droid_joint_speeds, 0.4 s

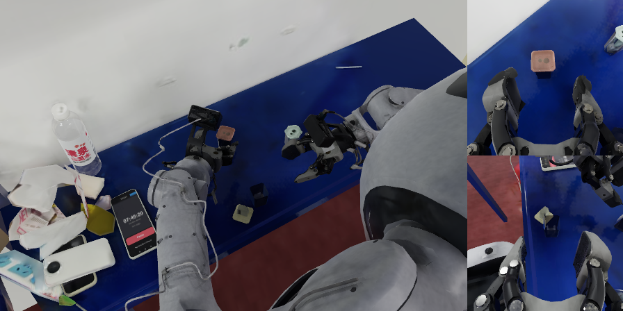R joints -100 -55 72 -118 -67 -36 25, 299 -41 115, 36 83 -43, 91 -41 -2, 67. L joints 57 -64 -43 -77 59 -29 -13, 479 14 85, 41 -79 -44, -88 -47 2, 68. Camera 39 379 868, 41 -38 -83, -68 -73 0

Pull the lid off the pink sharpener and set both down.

[0.01, 0.04, -0.03, 0.00, 0.01, 0.03, -0.02, 0.43, -0.02, -0.07, 0.01, 0.15, 0.07, -0.01, 0.16, 0.43]
